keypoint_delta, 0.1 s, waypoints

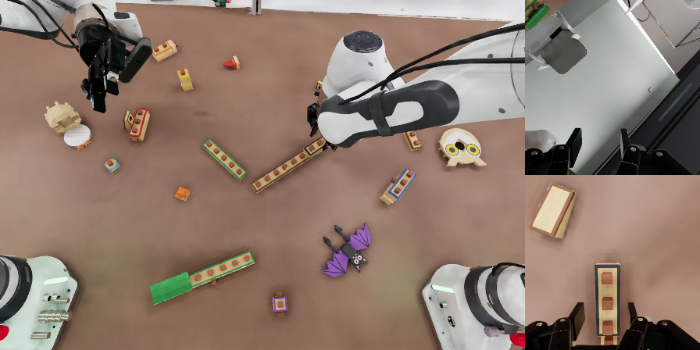R 193 734 403, -1 100 -3, 58 -2 -81, 53. L -281 458 335, 32 -9 -94, 69 -66 30, 46. Camera 790, 3 93 37, 100 -3 0

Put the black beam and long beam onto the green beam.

R503484501501500509506502502 L499501499506496504500502500
